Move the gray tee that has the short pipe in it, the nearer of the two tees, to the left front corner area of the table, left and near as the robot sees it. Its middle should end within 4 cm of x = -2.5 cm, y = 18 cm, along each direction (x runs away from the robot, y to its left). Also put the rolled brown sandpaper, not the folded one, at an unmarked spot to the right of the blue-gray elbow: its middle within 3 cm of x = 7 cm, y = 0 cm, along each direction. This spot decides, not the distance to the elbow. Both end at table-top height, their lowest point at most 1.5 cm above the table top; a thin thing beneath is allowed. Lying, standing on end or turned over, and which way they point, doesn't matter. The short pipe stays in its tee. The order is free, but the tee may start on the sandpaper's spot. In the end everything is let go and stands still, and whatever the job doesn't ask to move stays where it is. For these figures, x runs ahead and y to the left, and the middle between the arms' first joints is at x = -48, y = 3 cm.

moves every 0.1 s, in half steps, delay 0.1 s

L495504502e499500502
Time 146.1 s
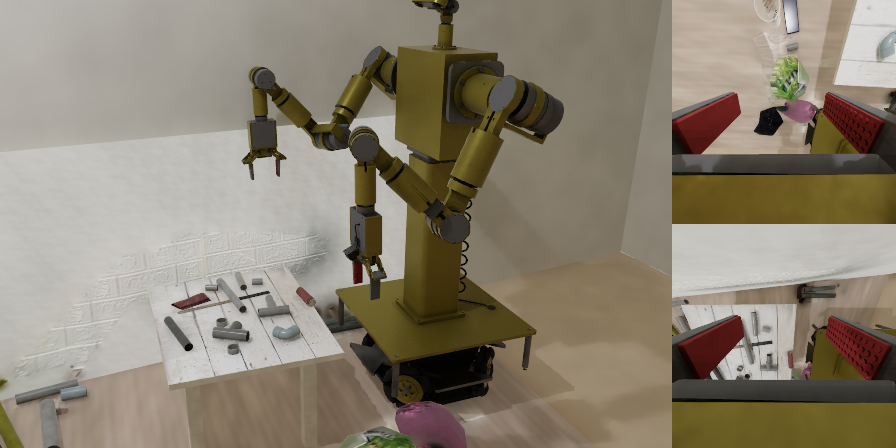C520 R442653784503600502594497534084e493616789 L520667593503600499462502593084e571630609

L486518514500498500500e500504511
R497498501 L470532525497496501500e500508517
L453546536495494502500e500510523
L443560547494494504500e500512530
L434572559494494506500e502514535
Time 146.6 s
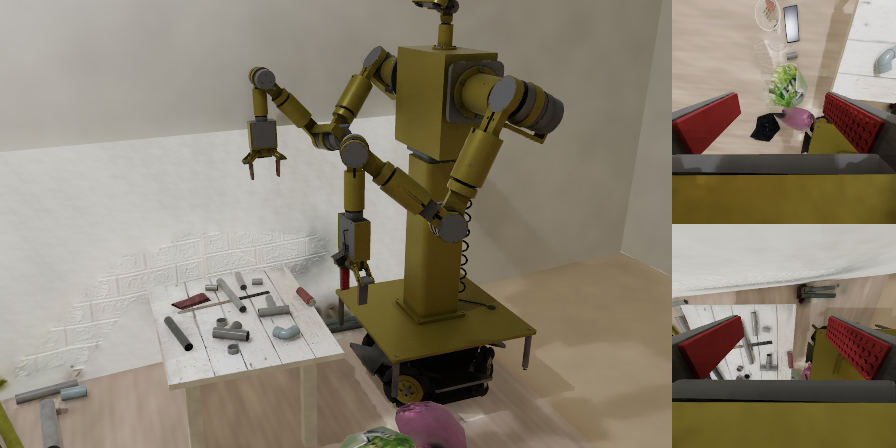C520 R442653784503600502594497534084e493616789 L511674596500600495458505591084e571631611

L428580572492494510500e501514539
L423586585492496512500e502514543
L423588598493498514500e500514549
L424586613494500517500e501512551
L426584629495504520500e502512554
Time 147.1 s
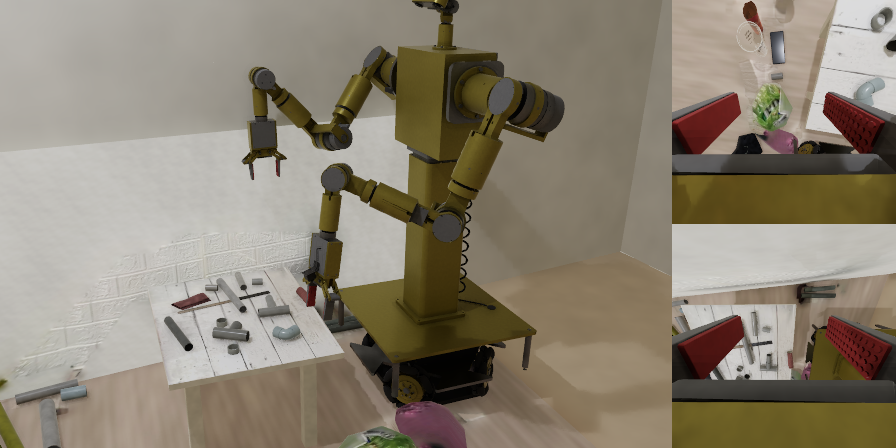C520 R442653784503600502594497534084e493616789 L489695616487598486452506588084e571634621

L433578640496508522500e504510554
L442570651500510523500e505508553
L452562659505512523500e505506553
L461550662507514522500e503504550
L472540660510516520500e504502548
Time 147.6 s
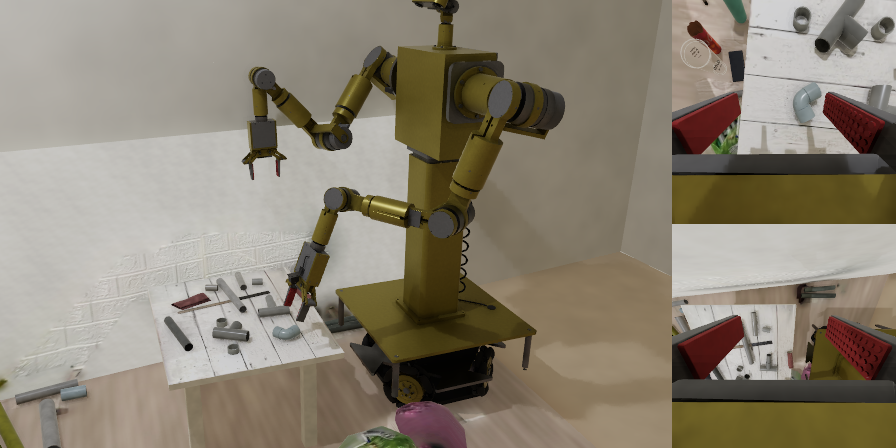C520 R442653784503600502594497534084e493616789 L470714653464593488458496591084e572636633

L484530651510516519500e504502542
L494522636510514514500e504500537
L499516614509514512500e503500533
L503510586508510507500e504500525
L506506553505506504500e503500516
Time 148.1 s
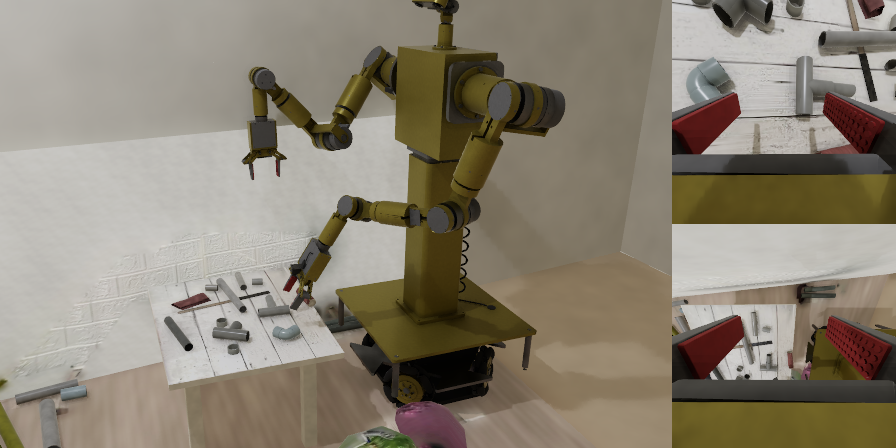C520 R442653784503600502594497534084e493616789 L466720687450587501472483594084e572637642

L505500523e501500509
L503500510
L502500505
L502500507
L502498507
L504498506
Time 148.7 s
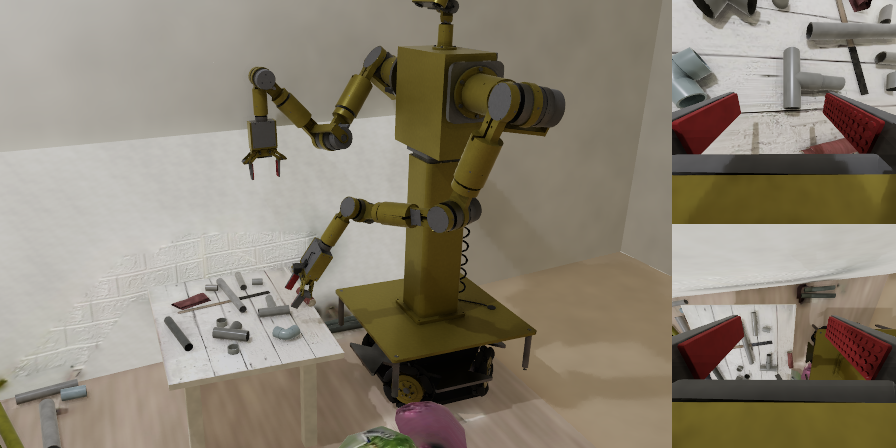C520 R442653784503600502594497534084e493616789 L467721691449586503474481595084e573637643

L502500505
hold
hold
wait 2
L502504511500500500470
L505506523500500500470
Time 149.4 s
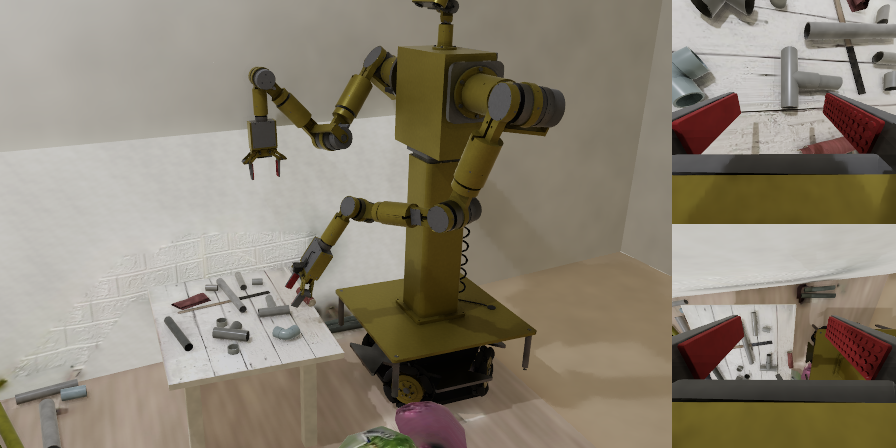C520 R442653784503600502594497534084e493616789 L467721692449586503474481595081e573637644

L505506521500500500477
L496512511
L488522504500500500506e494492521
L485524501e492490523
L487524502
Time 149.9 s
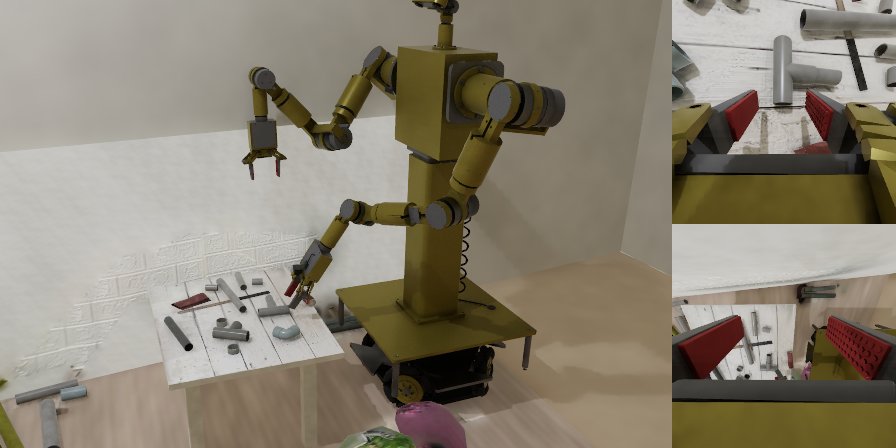C520 R442653784503600502594497534084e493616789 L466725696449586503474481595053e572636648

L487524500
L491514501
L494510500
L492510499
L492508499500500500460
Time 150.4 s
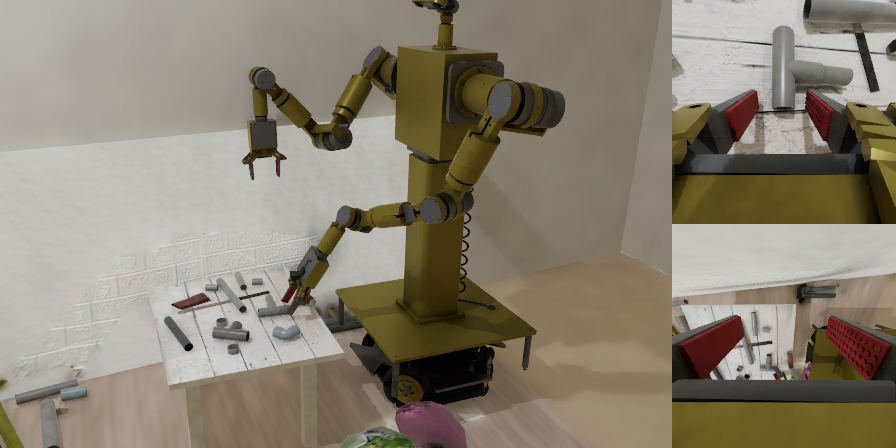C520 R442653784503600502594497534084e493616789 L464730696449586503474481595053e569633650

L494506500500500500460
L498504499500500500460
L500500500498500499472
L500500500500500500472
L498500499500500500472
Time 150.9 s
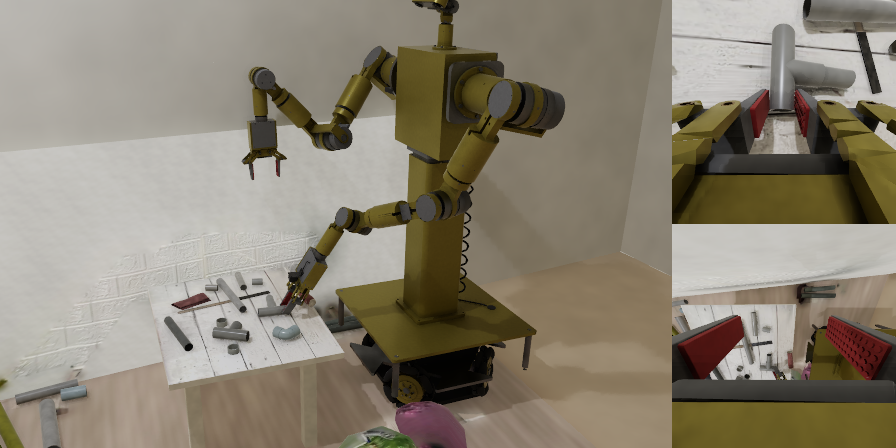C520 R442653784503600502594497534084e493616789 L463731696449586503474481595028e566631649

L501480498
L500460500
L499442502
L499428504e520512503
L512426485502504501490e533524486
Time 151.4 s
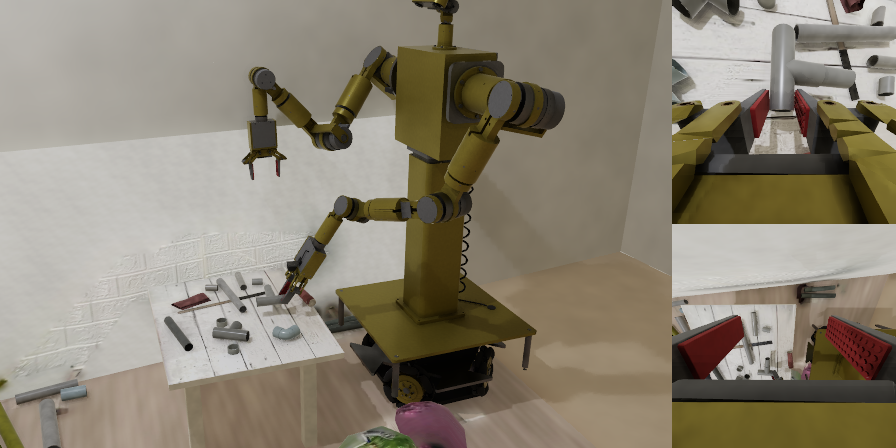C520 R442653784503600502594497534084e493616789 L462720696449586503474481595028e567633647

L527428467503506499490
L536430447500508500490
L541428438500510500490
L528462463500506500490
L506490494e510506495
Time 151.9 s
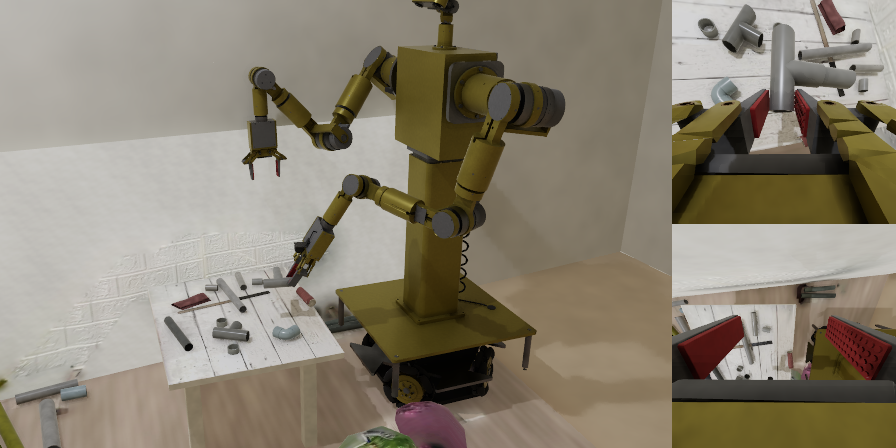C520 R442653784503600502594497534084e493616789 L469702685449586506480481596028e575638637

hold
hold
hold
hold
L508510490501502498490e508504488
L526536463501508496490e529514460
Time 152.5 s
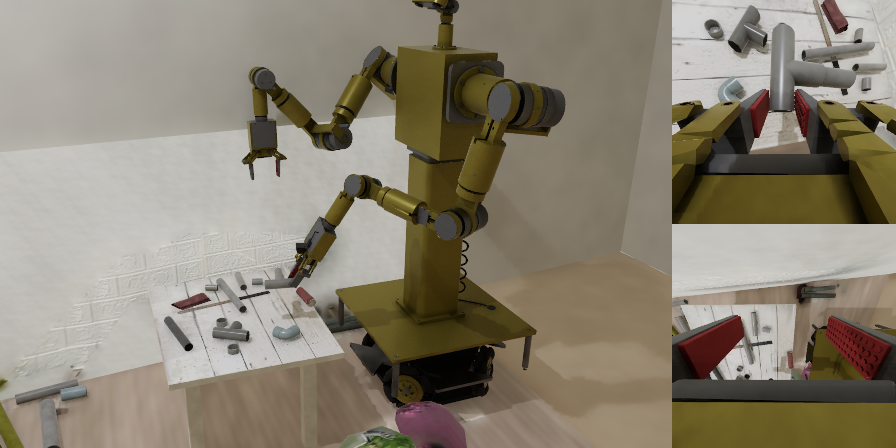C520 R442653784503600502594497534084e493616789 L470701685449586507481481596028e578640634

L550560426501512496490e557522425
L571572396501514496490e581520399
L581566380501518498490e592512384
L581548376500518500490e594498385
L573526386497516501490e584486396
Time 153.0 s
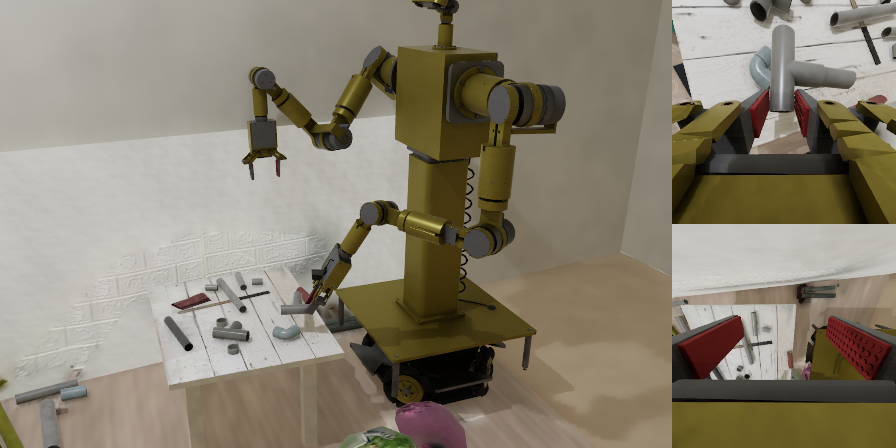C520 R442653784503600502594497534084e493616789 L485715663452587515494479598028e593643615

L557510412497514503490e566480417
L534502446499510502490e542484449
L514502478e516494480
L501500496
hold
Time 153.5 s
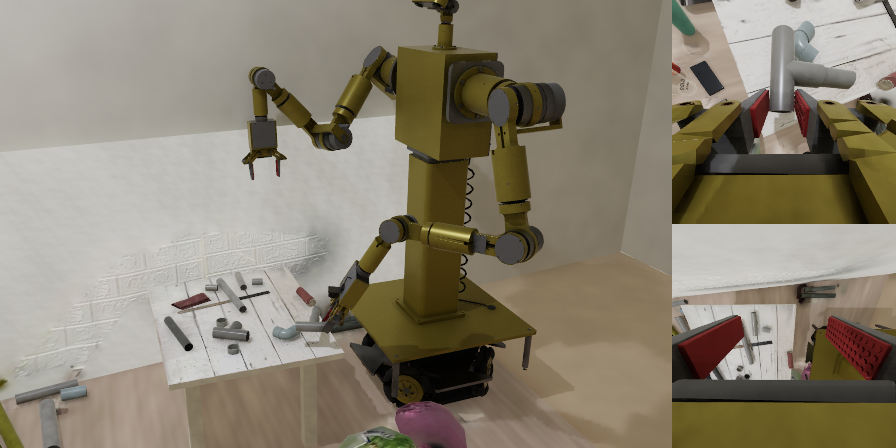C520 R442653784503600502594497534084e493616789 L495718646453586518503481598028e606640599

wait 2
L502512501
L502524501
L502530501
L500530500
L500528500
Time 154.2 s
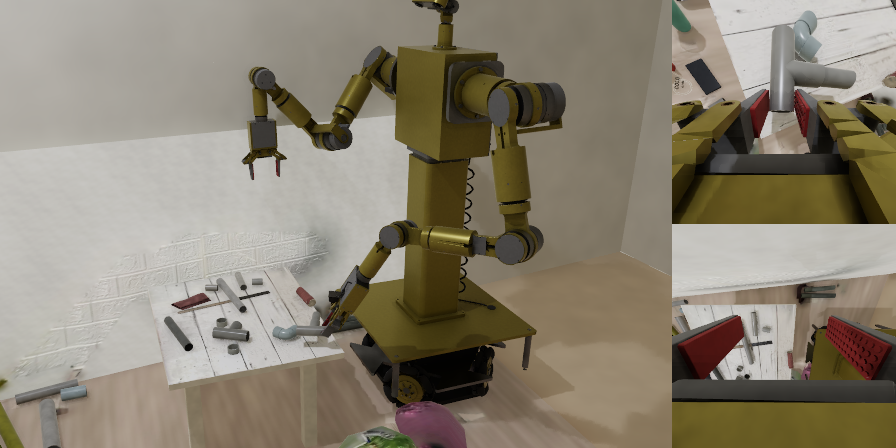C520 R442653784503600502594497534084e493616789 L495722646453586519503481598028e607640600

L500528500
L500522500
L501516498
L500514500
L500512500500500500522
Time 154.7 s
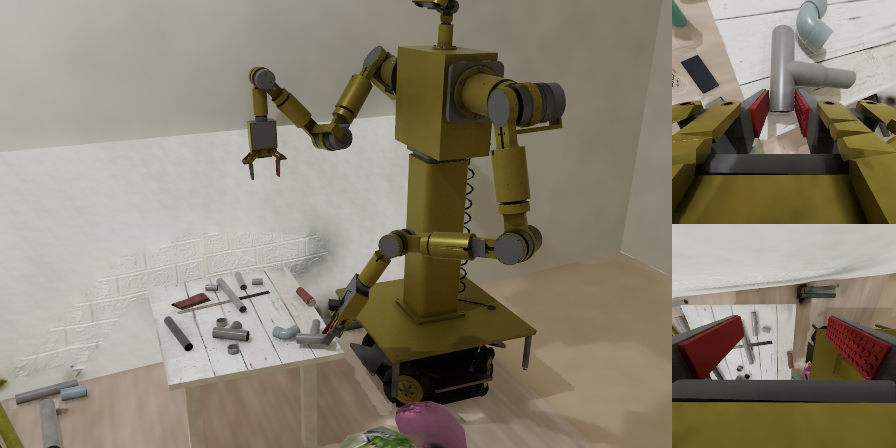C520 R442653784503600502594497534084e493616789 L495728646453586519503481598028e606641601

L502508501500500500522
L500502500500500500521
L500500500500500500508
L503480499
L508462496
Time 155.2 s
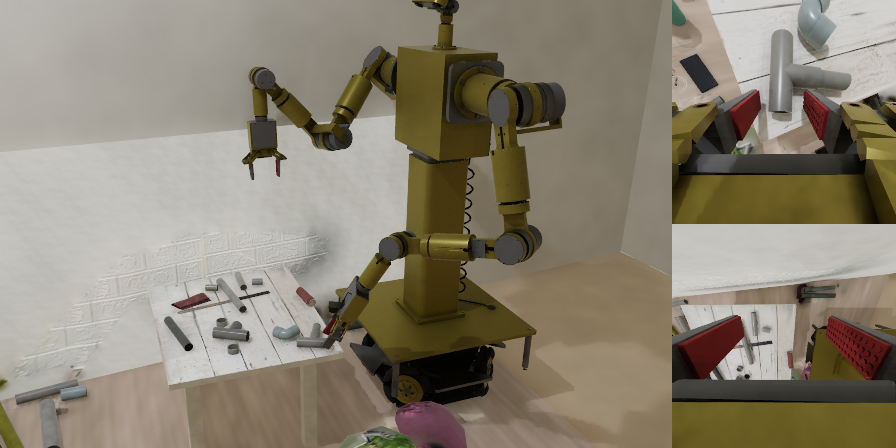C520 R442653784503600502594497534084e493616789 L495728647453586519503481598048e607641601

L510436497
L513420494
L513414494
L515414495
L507450498
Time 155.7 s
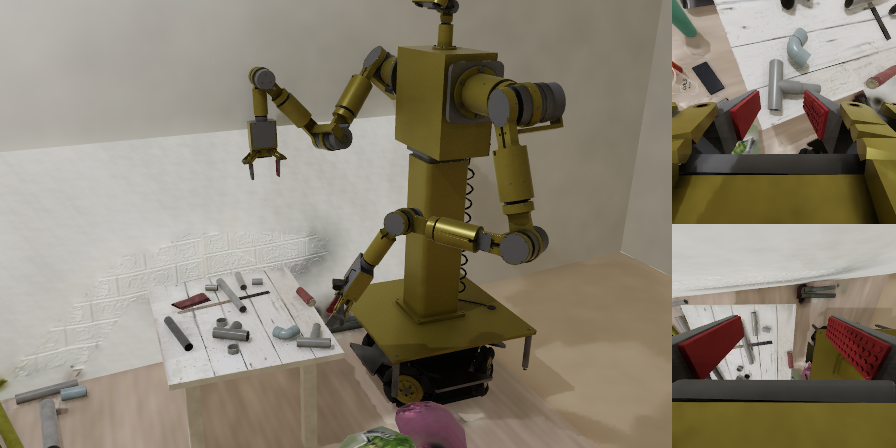C520 R442653784503600502594497534084e493616789 L498710646453586519503480598048e608639597

L502486501
hold
hold
R498506495e502502501
R492530480496494501500e509512505
R491560461492488499500e517524511
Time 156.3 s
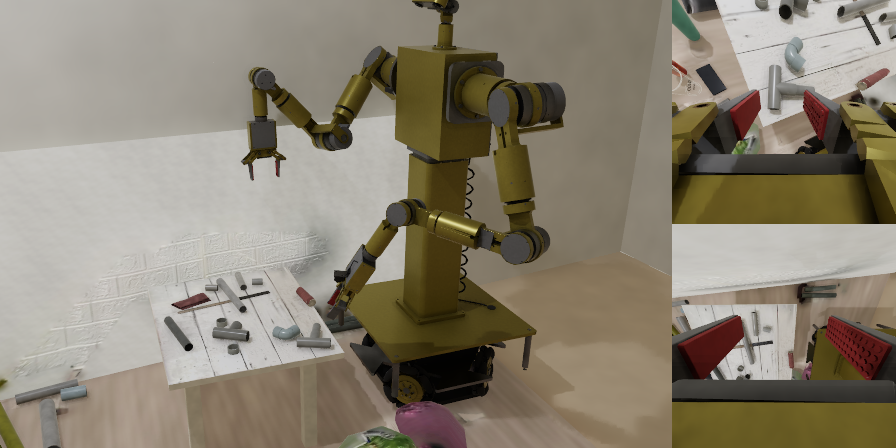C520 R441655783502600501594497535084e494617789 L499706646452586519504480598048e609638595

R496588441488484498500e526534516
R505610421484482496500e535542521
R523628406479484493500e543548524
R544638395474486491500e550550526
R568640388471488487500e556550528
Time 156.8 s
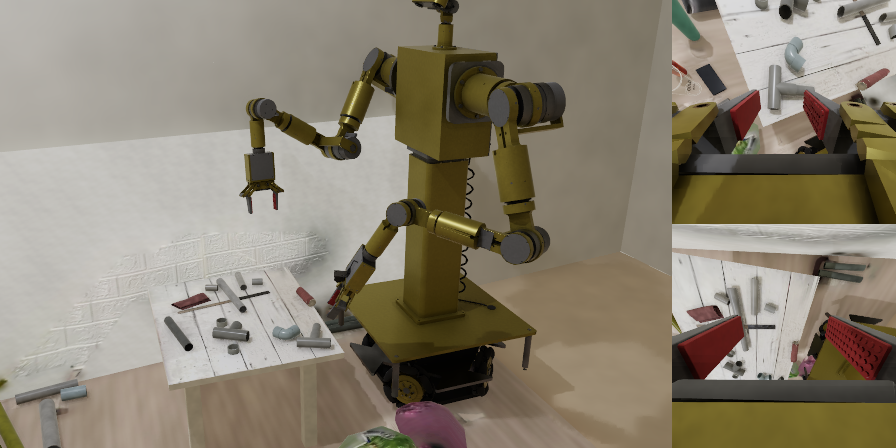C520 R443681762506599485588502548084e502627794 L499706646452586519503480598048e609638595

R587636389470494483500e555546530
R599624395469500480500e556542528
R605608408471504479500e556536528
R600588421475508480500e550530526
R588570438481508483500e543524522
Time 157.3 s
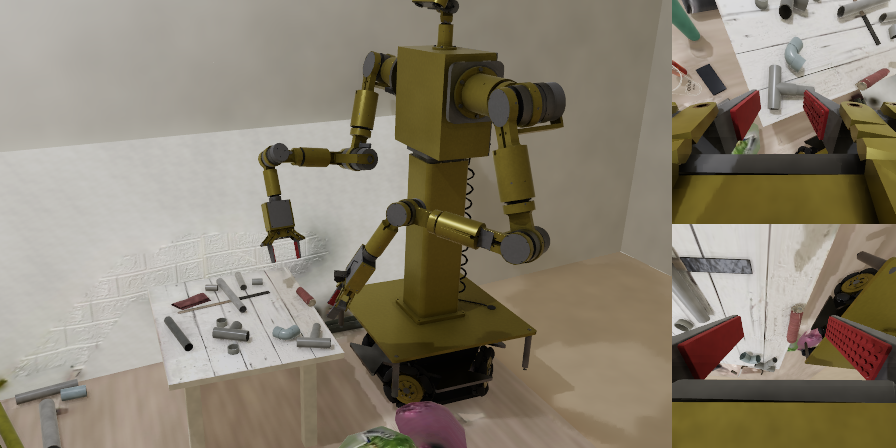C520 R465713733520588458588503548084e516637801 L499706646452586519503480598048e609638595

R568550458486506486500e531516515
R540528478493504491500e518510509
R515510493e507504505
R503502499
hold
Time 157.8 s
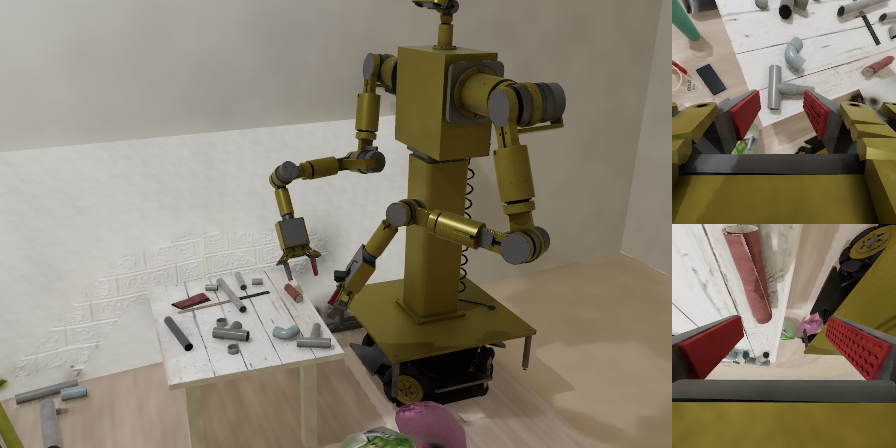C520 R477722725526582449590499544084e522641804 L499706646452586519503480598048e609638595

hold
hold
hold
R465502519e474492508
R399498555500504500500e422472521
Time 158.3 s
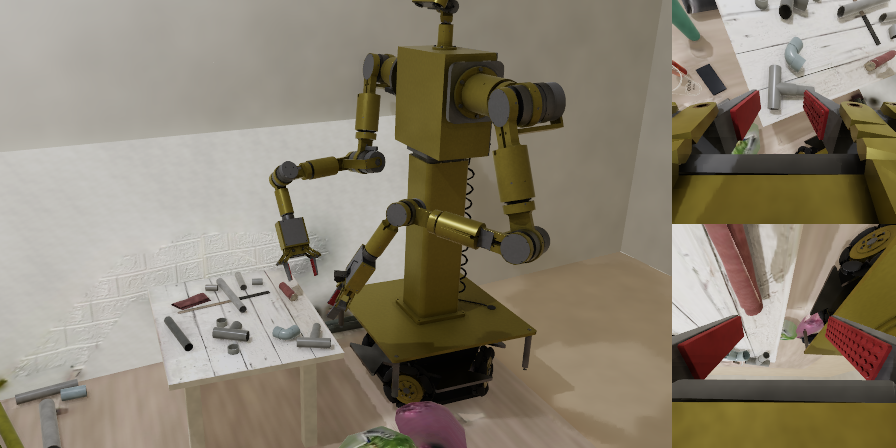C520 R476722726526582449590499544084e520640804 L499706646452586519503480598048e609638595

R380488561499508502500e413464524
R433488533501506503500e455480514
R487498508
hold
hold
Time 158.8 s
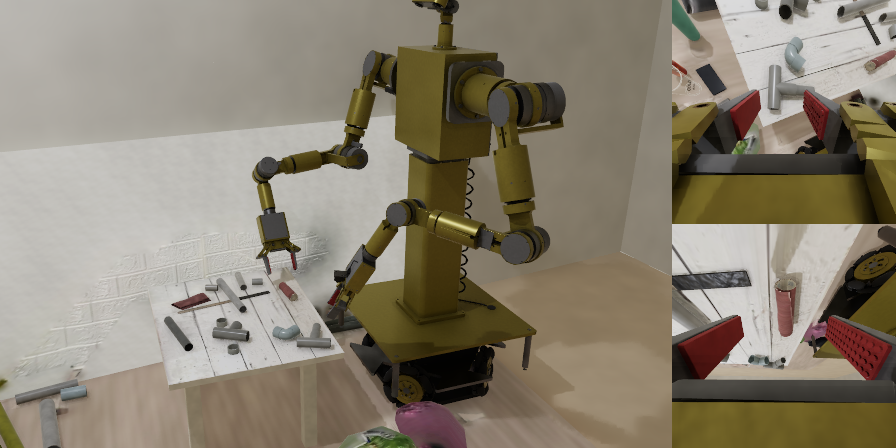C520 R460721735523583449591500541084e508636808 L499706646452586519503480598048e609638595

hold
R505508493500500500494
R509518486500500500494
R511520483500498500488
R511520483501498498488e490496505
R510522484501500498488e488498509
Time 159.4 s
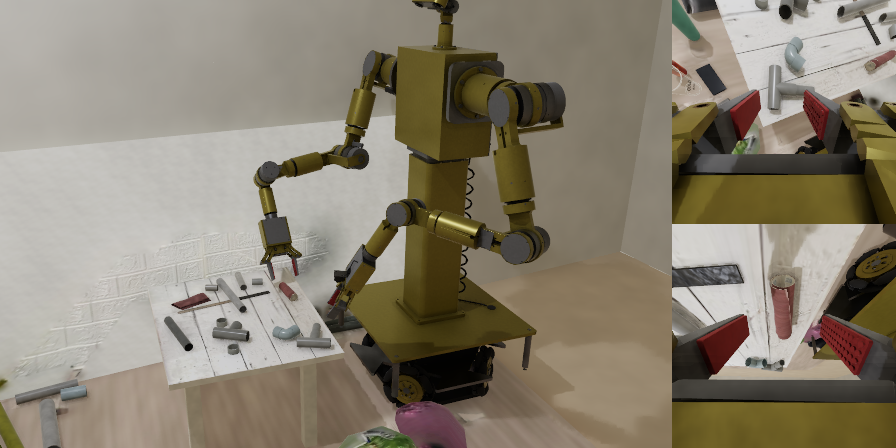C520 R462724731524583449591500542072e509635807 L499706646452586519503480598048e609638595

R508524490500500500488
R507524487500500500488
R506518489500500500492
R503512491
R503512492e490498509
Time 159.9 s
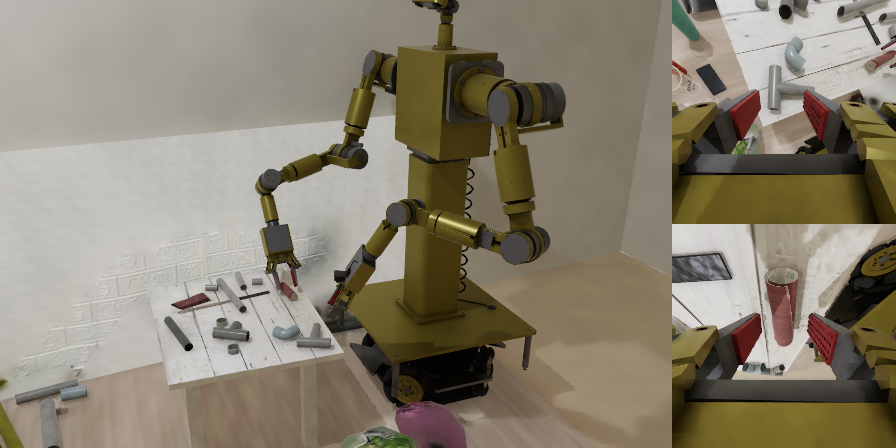C520 R463730729524583449591499541051e507635807 L499706646452586519503480598048e609638595

R502508494500500500494e489498513
R502508501500500500494
R501504498500500500488
R500502500500500500488
R500500500500500500488
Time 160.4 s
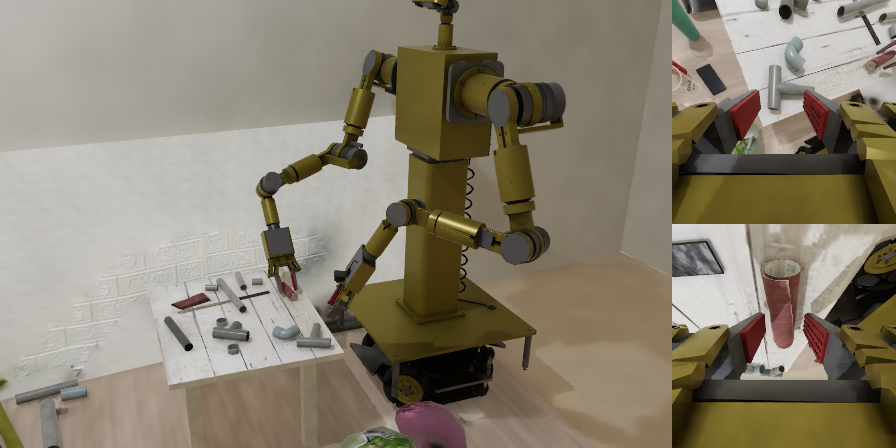C520 R464731727524582449591499541040e506634807 L499706646452586519503480598048e609638595

R500500500500500500488
R500500500500500500488
R500500500500500500488
R500480500500500500488
R500460500500500500494
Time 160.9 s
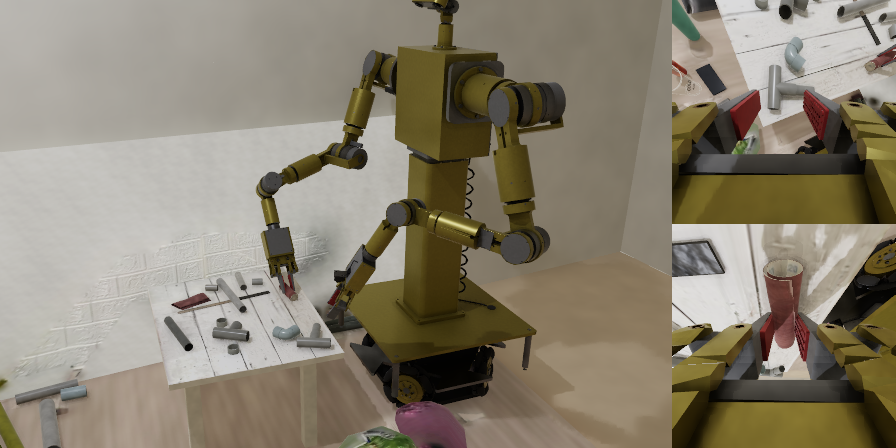C520 R464730727524582448591499541022e506634808 L499706646452586519503480598048e609638595

R501442498499500502494
R500430500500500500494
R493426478500508500504e500504513
R483426458499518502500e501502503
R490458473499510502500
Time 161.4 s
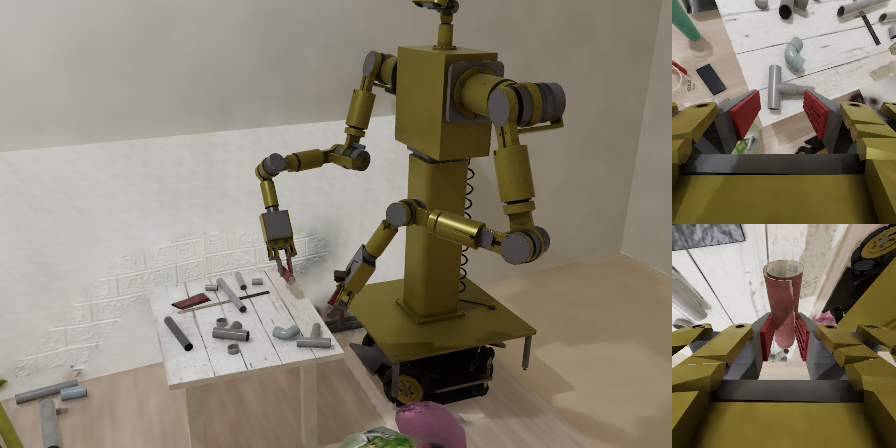C520 R462713724521583448593499536022e508636810 L499706646452586519503480598048e609638595

R498490493
hold
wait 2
R497504490500504500500e498498495
R487518470503514499500e497496484
R476536447505526498500e496492471
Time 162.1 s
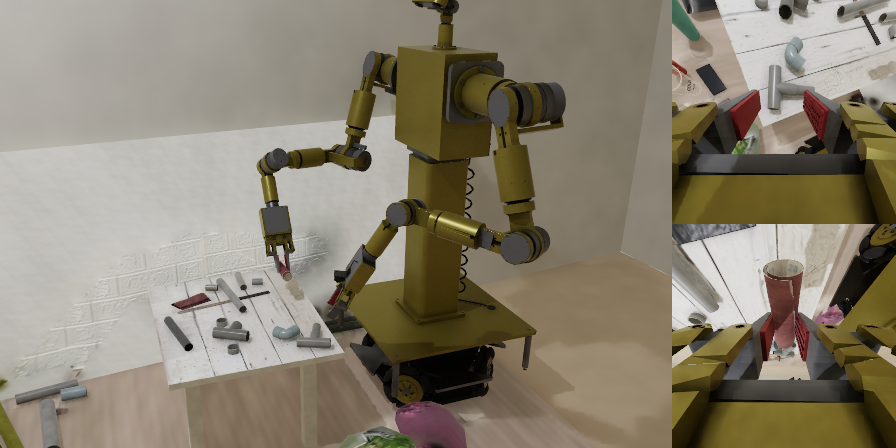C520 R461711721518583447595499531022e508636809 L499706646452586519503480598048e609638595

R471546426505536498500e493488461
R469548415504540499500e495486456
R471542409502538501500e494482451
R476532413499534502500e494482451
R481522423497528503500e498482457
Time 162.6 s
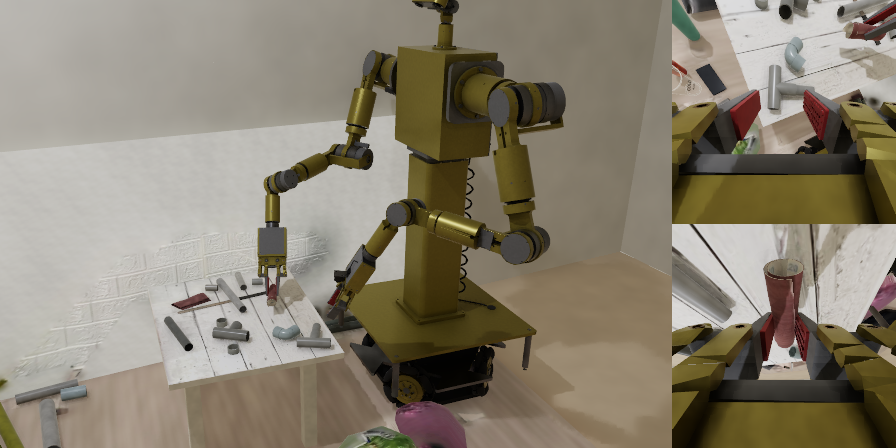C520 R452723700500584446600498496022e507633799 L499706646452586519503480598048e609638595

R488514438494520504500e499486468
R493506461497510503500e499492480
R498502487e499496491
R499498496
hold
